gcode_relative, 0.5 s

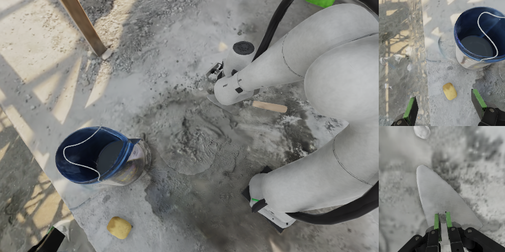R 409 -434 39, 0 0 -100, 14 -99 0, 13. L 350 307 403, 49 1 -87, 2 -100 0, 88. Camera 199 3 876, 25 -24 -94, -69 -73 0

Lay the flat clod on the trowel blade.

T1 G91 G1 X-5.9 Y-7.4 Z-13.2 A0.0 B0.2 C0.6 S0.0
